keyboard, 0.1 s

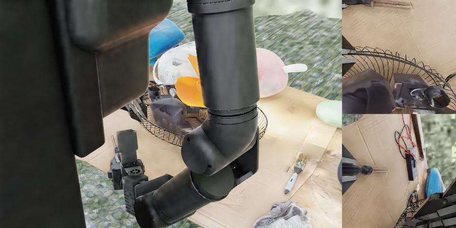R -134 738 884, -27 33 91, 96 2 28, 17. L -82 638 958, 38 91 18, 83 -42 37, 5. Camera 756, 0 55 83, 100 0 0

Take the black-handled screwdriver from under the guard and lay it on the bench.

R> f1 x17 L> x5
